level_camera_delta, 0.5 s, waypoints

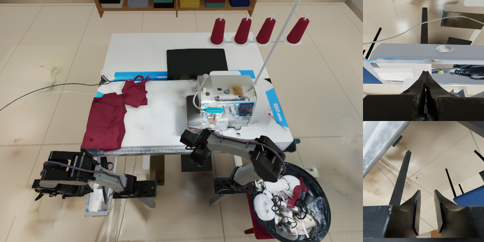R 92 915 292, 7 99 8, 79 -1 -61, 24. L -450 992 166, 11 99 0, -4 0 100, 0. Camera 971, 1 86 51, 100 -2 0

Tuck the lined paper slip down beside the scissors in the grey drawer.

R500500500500500500501 L510504498500501497500
